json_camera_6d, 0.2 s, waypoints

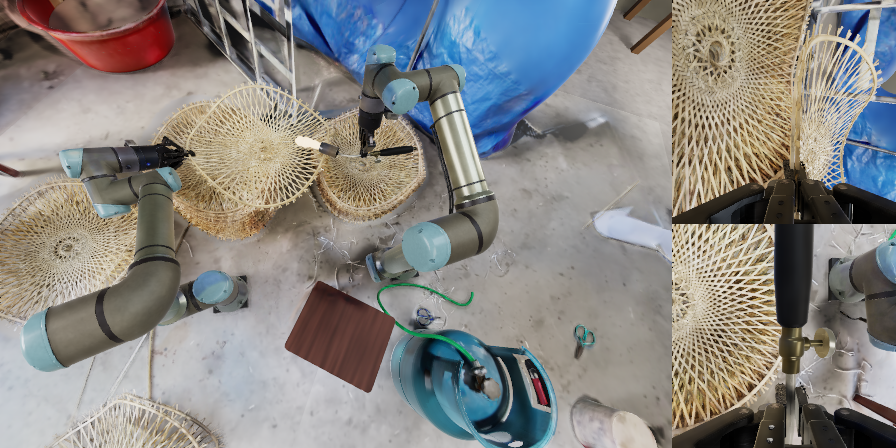R 98 -252 898, -6 60 80, 18 80 -58, 10. L -522 -252 901, 57 -31 76, 33 -76 -56, 3. Camera 1164, 9 -38 -92
{"right": {"position": [0.098, -0.252, 0.898], "rotation": [0.983, -0.106, 0.152, 0.175, 0.796, -0.579], "gripper": 0.010}, "left": {"position": [-0.522, -0.252, 0.901], "rotation": [-0.752, -0.569, 0.332, 0.327, -0.760, -0.562], "gripper": 0.003}}

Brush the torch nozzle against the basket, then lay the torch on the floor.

{"right": {"position": [0.104, -0.250, 0.898], "rotation": [0.982, -0.107, 0.153, 0.177, 0.794, -0.582], "gripper": 0.000}, "left": {"position": [-0.522, -0.252, 0.901], "rotation": [-0.753, -0.568, 0.332, 0.326, -0.760, -0.562], "gripper": 0.000}}
